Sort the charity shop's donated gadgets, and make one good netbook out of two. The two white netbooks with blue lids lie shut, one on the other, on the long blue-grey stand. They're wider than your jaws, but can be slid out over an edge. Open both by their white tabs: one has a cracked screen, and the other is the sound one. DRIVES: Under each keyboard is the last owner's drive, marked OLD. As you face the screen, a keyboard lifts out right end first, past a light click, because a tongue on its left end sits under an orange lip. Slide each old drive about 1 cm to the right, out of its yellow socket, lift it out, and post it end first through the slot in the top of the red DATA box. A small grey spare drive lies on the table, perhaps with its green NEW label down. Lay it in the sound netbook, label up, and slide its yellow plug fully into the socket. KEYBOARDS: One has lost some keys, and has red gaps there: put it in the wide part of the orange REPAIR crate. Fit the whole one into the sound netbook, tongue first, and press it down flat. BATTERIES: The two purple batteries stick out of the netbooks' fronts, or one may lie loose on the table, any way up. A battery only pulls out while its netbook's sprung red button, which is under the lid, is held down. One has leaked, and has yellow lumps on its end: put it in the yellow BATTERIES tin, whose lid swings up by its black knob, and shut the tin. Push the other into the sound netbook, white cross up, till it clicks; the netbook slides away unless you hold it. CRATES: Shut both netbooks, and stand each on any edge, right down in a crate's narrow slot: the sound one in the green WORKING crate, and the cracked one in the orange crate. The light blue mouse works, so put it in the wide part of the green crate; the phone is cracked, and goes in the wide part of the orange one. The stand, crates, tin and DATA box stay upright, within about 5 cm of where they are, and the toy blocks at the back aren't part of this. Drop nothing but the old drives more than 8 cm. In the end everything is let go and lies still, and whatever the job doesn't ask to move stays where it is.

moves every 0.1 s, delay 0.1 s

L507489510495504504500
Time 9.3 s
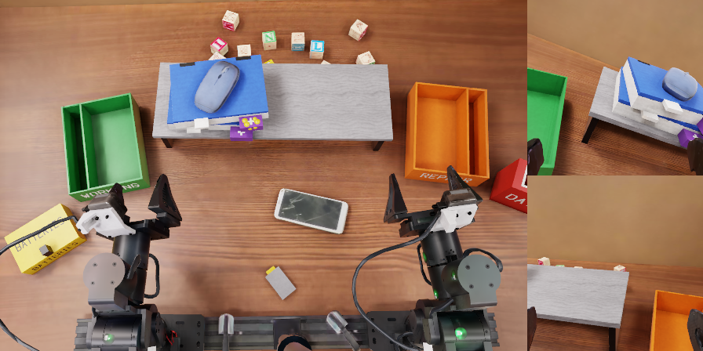C572 R561673308486500599599501514095 L443679307501511599593463503095

L513479520491509508500
L518466527489512511500
L522454529492515513500
L524454529494517514484
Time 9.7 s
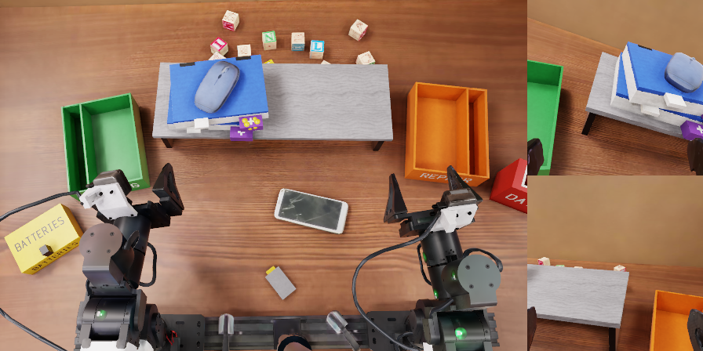C572 R561673308486500599599501514095 L446677313506527596595469502095

L524460528493518514484
L526469531493517513492
L528473535494517512500
L523479528497514510500
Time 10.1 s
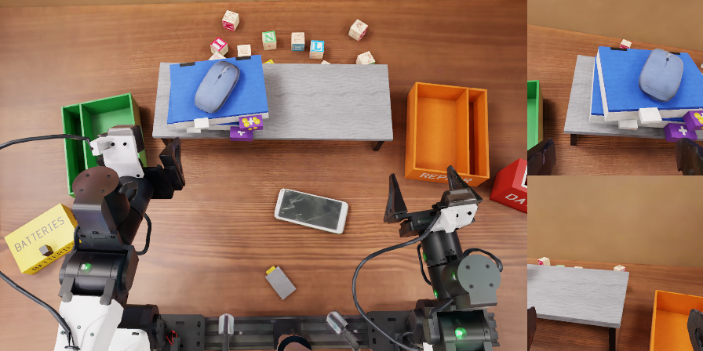C572 R561673308486500599599501514095 L453669322517542589598480491079

L523484529496513510500
L525484531495514510500
L521483528497512508500
L521487528497512508500
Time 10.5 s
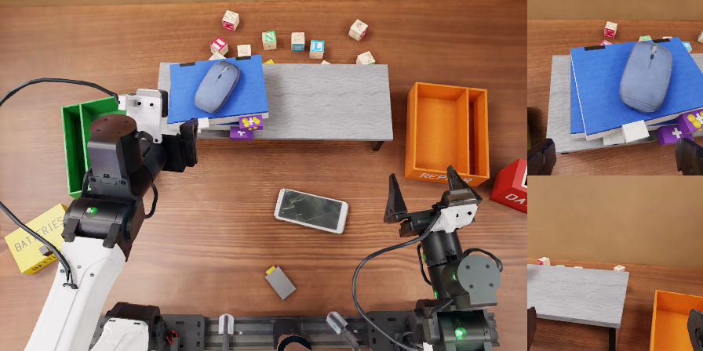C572 R561673308486500599599501514095 L459669332522555581597488481079

L523489531496513509500
L522490529497512508500
L521493528497512508500
L520494525496512507500
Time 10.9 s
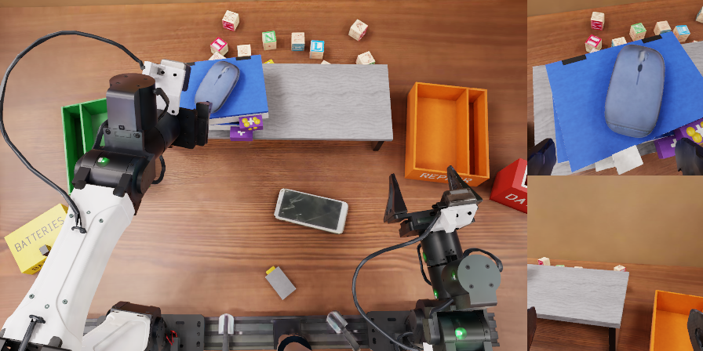C572 R561673308486500599599501514095 L465670340525564572596494472079

L519494526497512507500
L517495523498511506500
L516494520499510505500
L515493517500509503500
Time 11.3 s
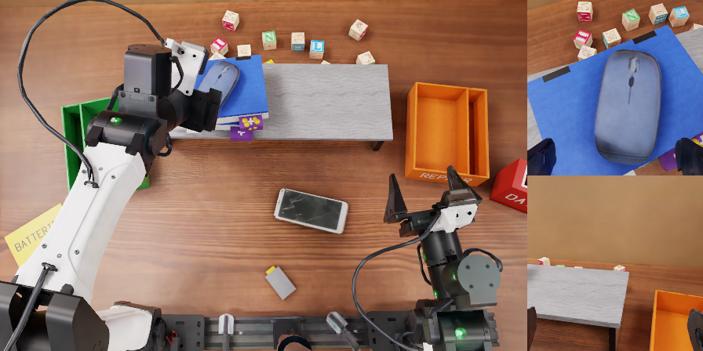C572 R561673308486500599599501514095 L469673347526572564593499464079

L513493515500508502500
L512493513500507502500
L512493512501506502500
L512493512501506501500
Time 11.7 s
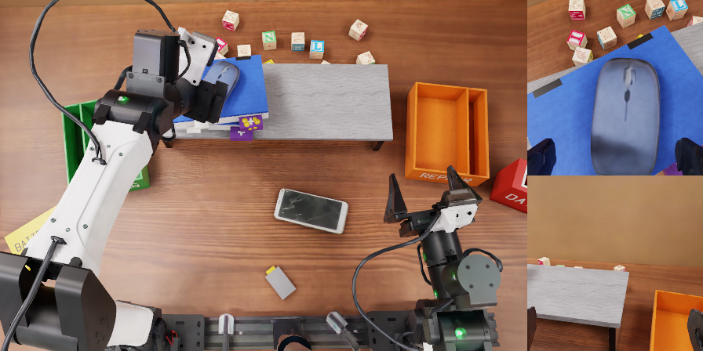C572 R561673308486500599599501514095 L471674350526575560591501459079

L511494512500506501500
L510493511501505501500
L509492508502504500500
L508491506502504500500
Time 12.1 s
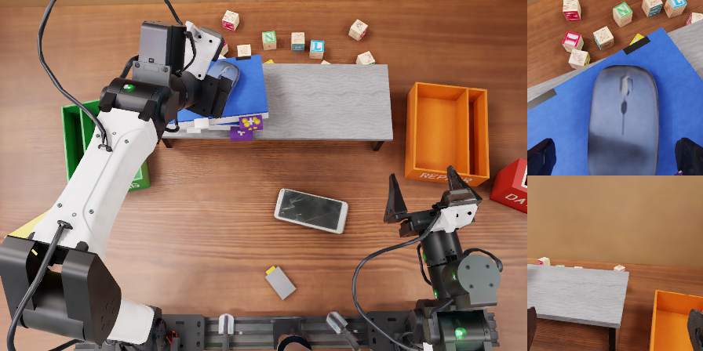C572 R561673308486500599599501514095 L472675352527577558590501457079

L506491506502503500500
L506491506502503499500
L506492505502503499500
L506494504502502499500
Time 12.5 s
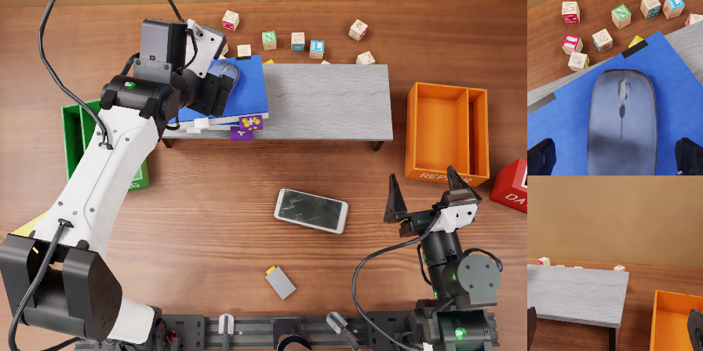C572 R561673308486500599599501514095 L473674353527577558590502456079

L504496502
L503498501
L501498501
hold
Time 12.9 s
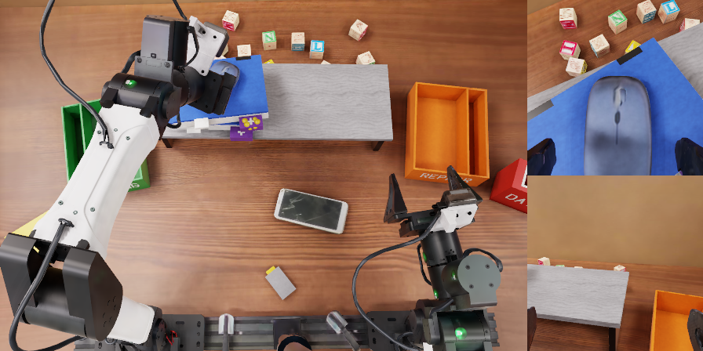C572 R561673308486500599599501514095 L474673353528576558589502454079

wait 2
L501506502499500500500
L501513503497500500500
L502518503496500500500
L502520503495500500500
L501517502496500500500
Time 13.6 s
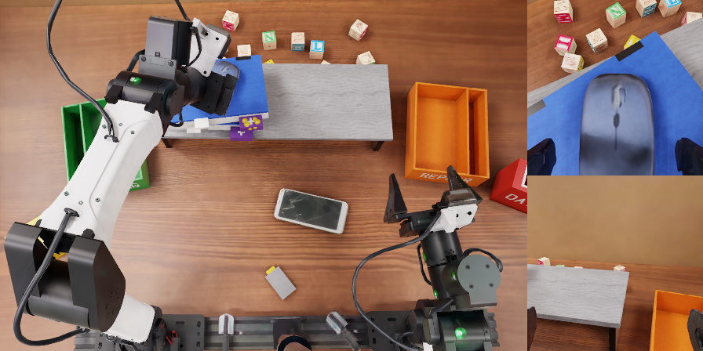C572 R561673308486500599599501514095 L475677354528578555589501454079

L501515502497499500500
L501512502497499500500
L500509501
L500509500
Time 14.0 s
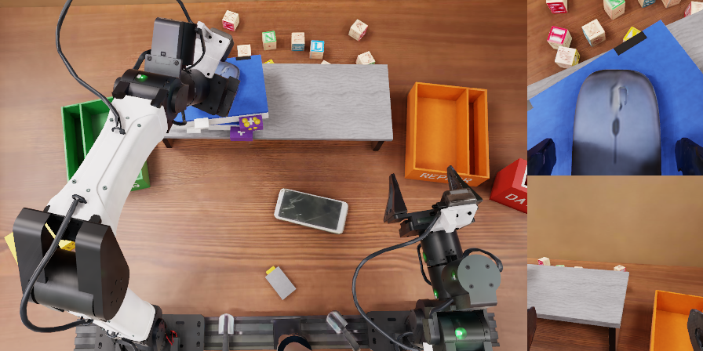C572 R561673308486500599599501514095 L475681355528580553589499454079

L500507500498499499500
L500509501
L500512501497499499500
L500510500497499500500
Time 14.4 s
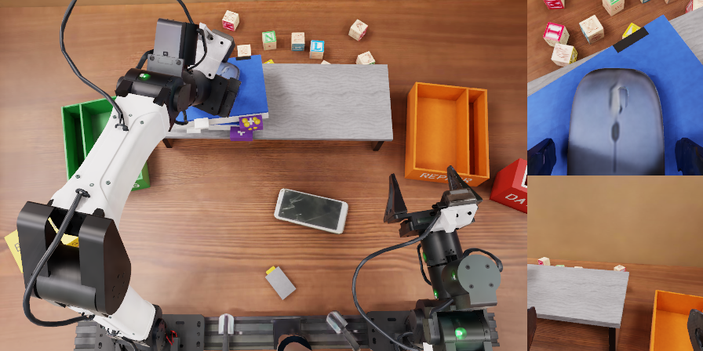C572 R561673308486500599599501514095 L475683355528581551588499453079

L499507499
L499506499
L499506498
L499506498
L499506498
L499506498
L499506498
L499506498
L499506498
L499505498
L499505498
L499505499
L499505499
L499505498
L499505499499499500495
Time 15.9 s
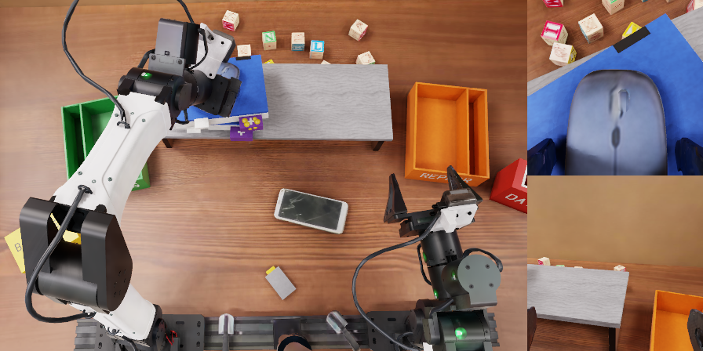C572 R561673308486500599599501514095 L476684356528581551589498454079

L499505499499499500495
L500505498498500500490
L500505497498501500490
L501505497498501499490
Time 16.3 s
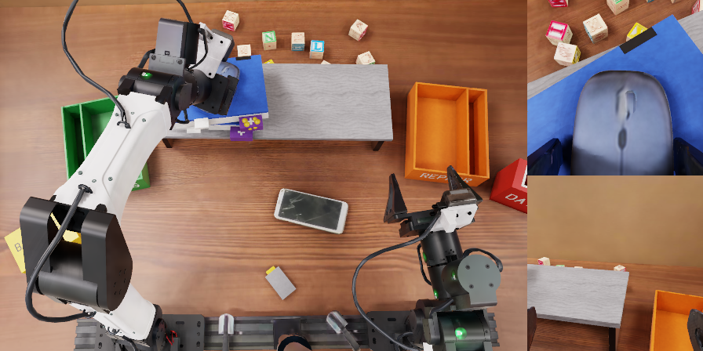C572 R561673308486500599599501514095 L475684356526581552589500455069

L503504496498502498490
L503504496498502498490
L503505495498502499490
L503504495498502499490
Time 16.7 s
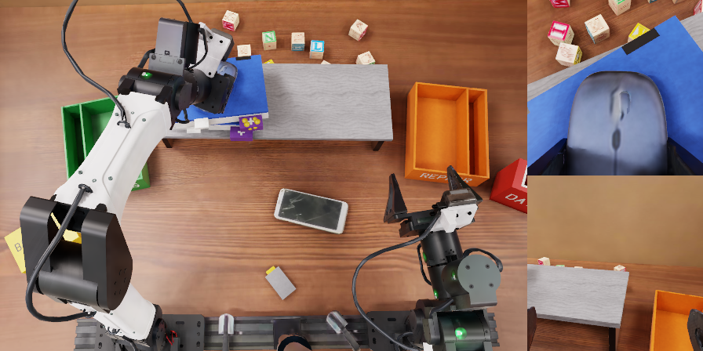C572 R561673308486500599599501514095 L475684356526581552590500456058

L503505495498502499495
L503504496498502499495
L502486495503502497495
L501467494508502496505
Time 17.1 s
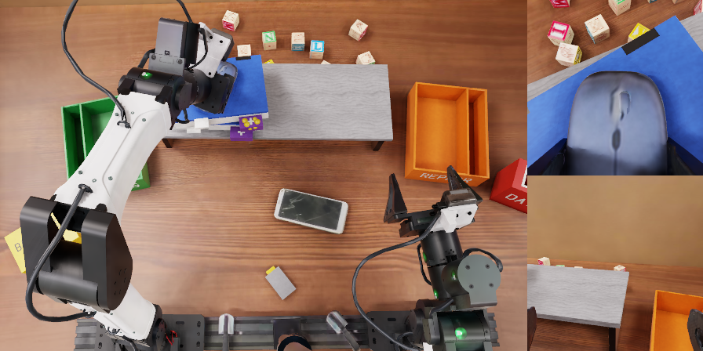C572 R561673308486500599599501514095 L475684356526581552590500456058

L487462490504498497500
L473457489501494498500
L463452493501491499500
L456450501503488500500
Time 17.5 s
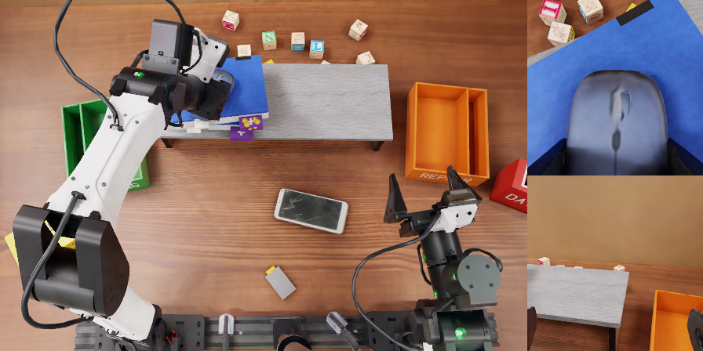C572 R561673308486500599599501514095 L472683351527585545590494457058

L454448503505487501500
L456448505506488502500
L454453504506488503500
L452459504505488503500
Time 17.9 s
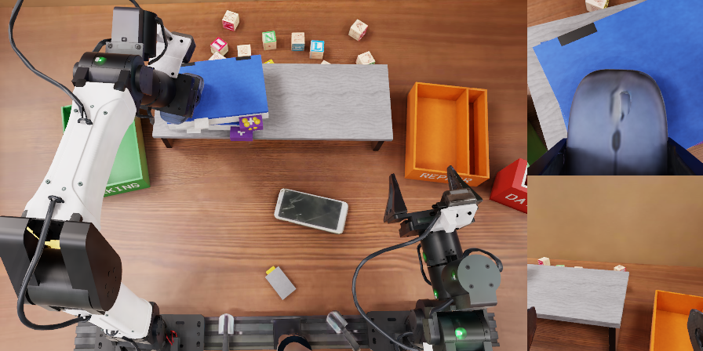C572 R561673308486500599599501514095 L459679347521590538595491470058

L450465502504488504500
L449473502503488505500
L449480501501489506500
L450484500500489506500
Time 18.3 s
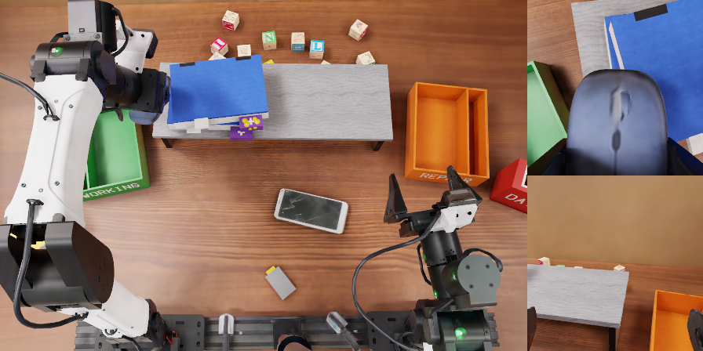C572 R561673308486500599599501514095 L445676345516593534598489483058

L453492501500489507500
L457500502499488508500
L464502502499489507500
L465507501498489507500
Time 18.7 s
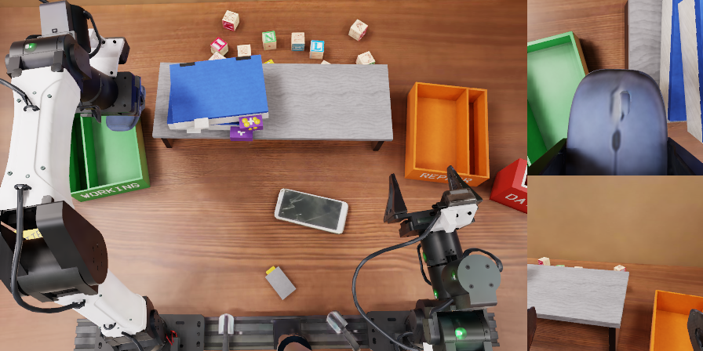C572 R561673308486500599599501514095 L434681343511596526599490495058

L465511499498488507500
L465514498498488508500
L471509499499490507500
L474506500499492507500
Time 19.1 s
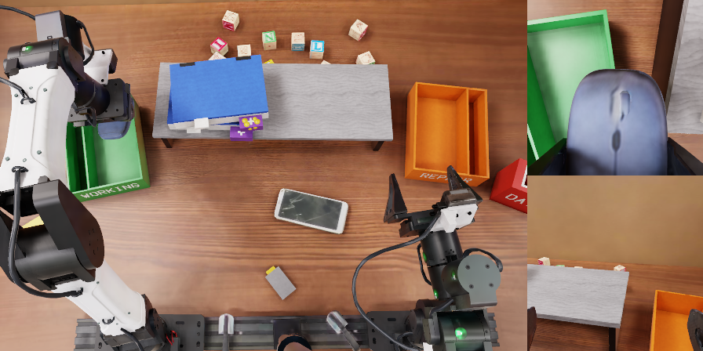C572 R561673308486500599599501514095 L426689342506598518599492507058

L475502501501493507500
L476502501501493507500
L477501501501494507500
L478499501502494506500
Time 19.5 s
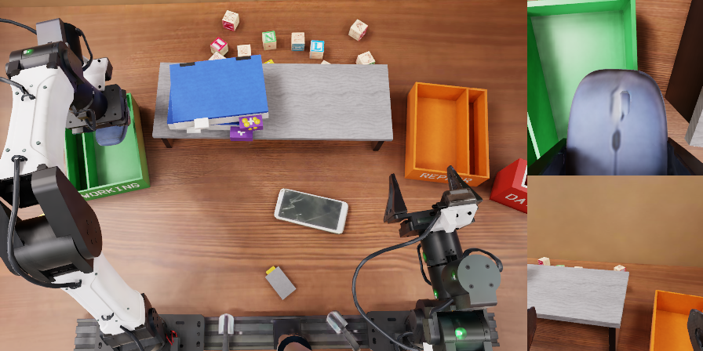C572 R561673308486500599599501514095 L423695341505599514599494513058

L480497502502495506500
L481495502502496506500
L481494503503496506500
L481494503503496506500
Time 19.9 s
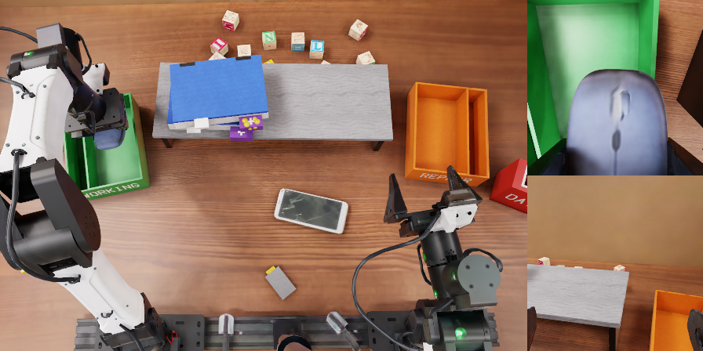C572 R561673308486500599599501514095 L421698340504599510598494517058

L481493503503496506500
L483492503503497506500
L485490504504498506500
L485487504505499506500
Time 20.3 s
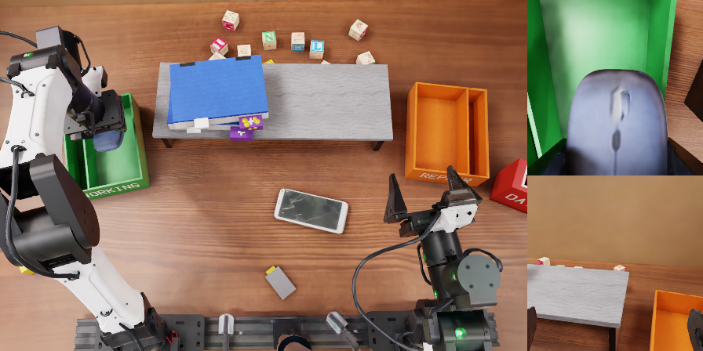C572 R561673308486500599599501514095 L420700340503600509598495519058

L486487504505499506500
L486487504505499506500
L486487504505499506500
L488487503504499505500
L492487502504500504500
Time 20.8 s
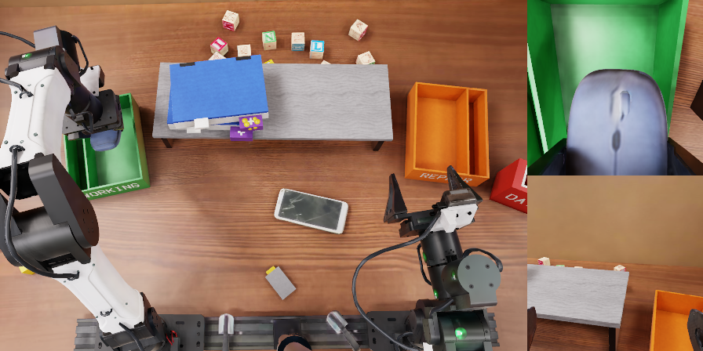C572 R561673308486500599599501514095 L418700340501600510598497520058

L496487503504500503500
L498488503504500502500
L499490502
L500495501
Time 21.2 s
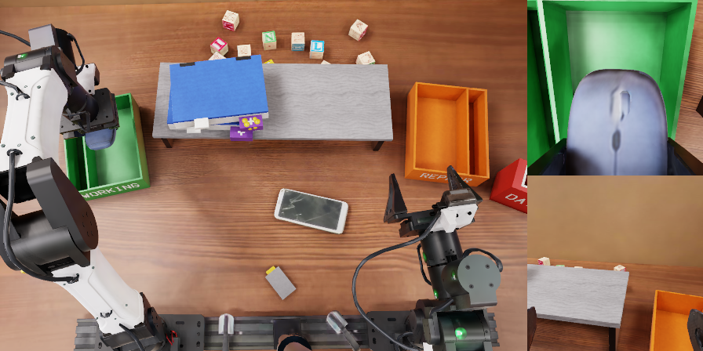C572 R561673308486500599599501514095 L416698341498599512598500521058

hold
hold
hold
L500510501
L499520502499500498500
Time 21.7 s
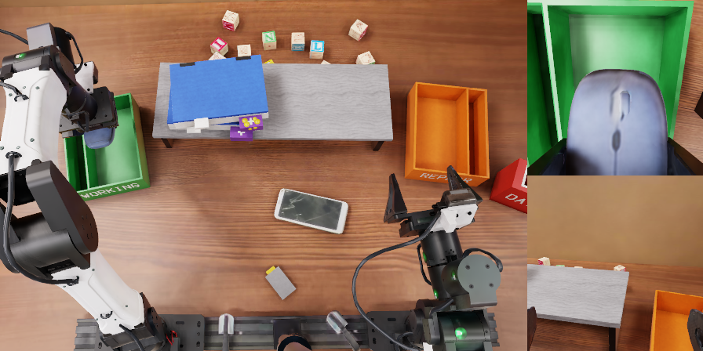C572 R561673308486500599599501514095 L416697341497599514598500521058

L499528498498500498500
L500533497497500497500
L501530494495500497500
L503530495495501497500
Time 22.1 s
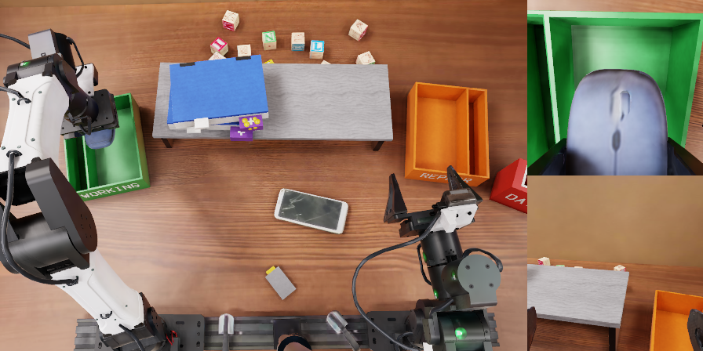C572 R561673308486500599599501514095 L414701343496599517598500522058

L503532496495501497500
L504534494494501497500
L504530493494500497500
L504527494494500497500
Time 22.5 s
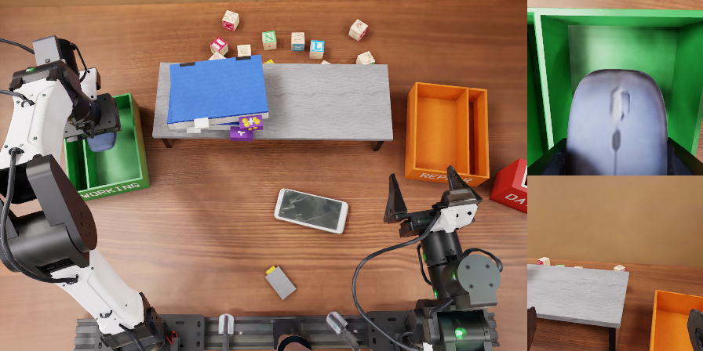C572 R561673308486500599599501514095 L414705343496598517598500521058

L504526495495500497500
L504528495495500497500
L504529494494500497500
L504529493494500497500
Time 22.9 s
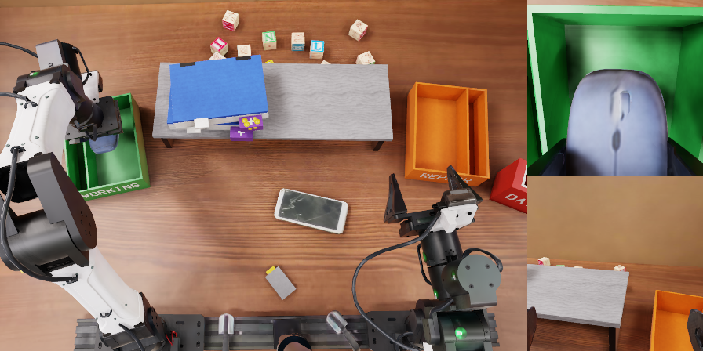C572 R561673308486500599599501514095 L414708343496598518598500521058

L504527494494500497500
L504524493494500497500
L504521494494500497500
L504520494495500497500
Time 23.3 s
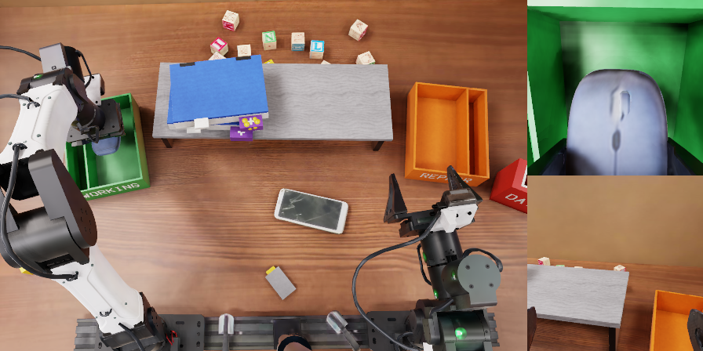C572 R561673308486500599599501514095 L414710343496598517598500521058

L504520495495500497500
L504520494495500497500
L503516495495500497500
L503509497497500498500
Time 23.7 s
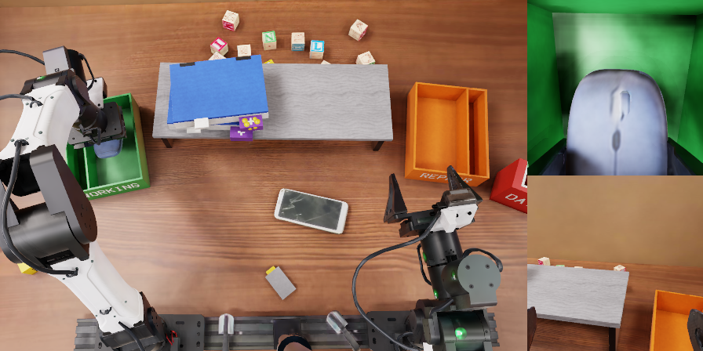C572 R561673308486500599599501514095 L415714342497599514598500521058

L502502500
hold
hold
hold
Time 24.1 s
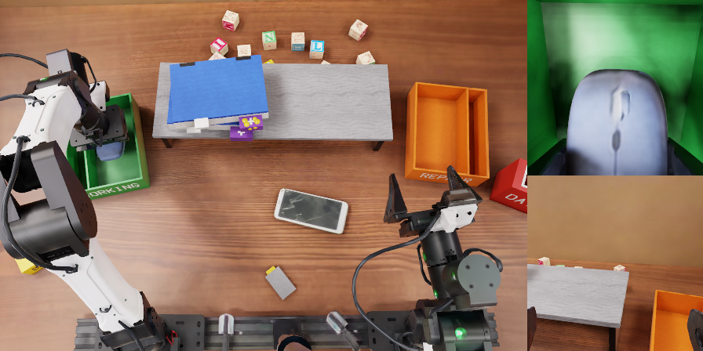C572 R561673308486500599599501514095 L415715341498599512598499521058

hold
hold
L499499502
L499499502
L499499502501500500514
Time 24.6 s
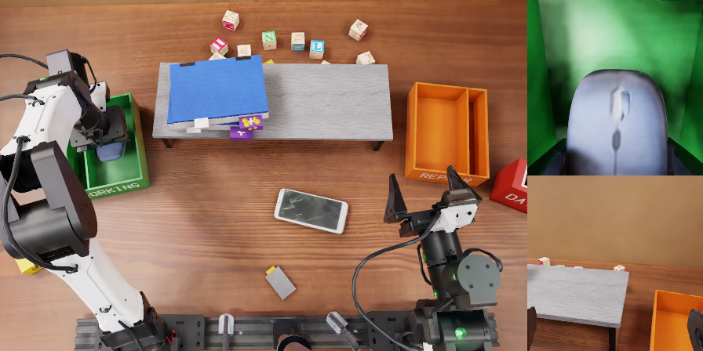C572 R561673308486500599599501514095 L415715341499599512598499521058

L499499502501500500509
L499499502
L499499502
L499499502
